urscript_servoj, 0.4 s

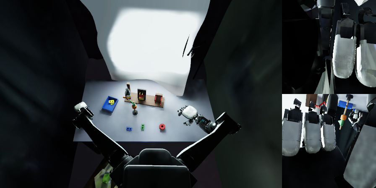R joints -82 -39 56 -4 75 -43, 347 -244 107, -23 65 -73, -82 -53 -22, 55, tips 42 116 75, 45 36 81, 22 79 11, 36 77 -2, 48 77 -19. L joints 80 -54 80 -86 -39 73, 399 528 18, 30 -27 -91, 62 78 -2, 18, tips 20 -94 79, 21 -49 80, 16 -73 18, 32 -72 8, 49 -71 -4. Camera -127 50 1248, 51 3 -86, 6 -100 0
servoj([-1.4389, -0.6847, 0.9741, -0.0682, 1.3013, -0.7588]) # right
rq_move(107) # right
set_thumb([0.042, 0.116, 0.075]) # right
set_index([0.045, 0.036, 0.081]) # right
set_middle([0.022, 0.079, 0.011]) # right
set_ring([0.036, 0.077, -0.002]) # right
set_little([0.048, 0.077, -0.019]) # right
servoj([1.4026, -0.9479, 1.4041, -1.5093, -0.6774, 1.2677]) # left
rq_move(205) # left
set_thumb([0.020, -0.094, 0.079]) # left
set_index([0.021, -0.049, 0.080]) # left
set_middle([0.016, -0.073, 0.018]) # left
set_ring([0.032, -0.072, 0.008]) # left
set_little([0.049, -0.071, -0.004]) # left

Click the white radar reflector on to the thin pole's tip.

rq_move(92) # right
servoj([1.3222, -0.8587, 1.3272, -1.3679, -0.7042, 1.3234]) # left
rq_move(255) # left
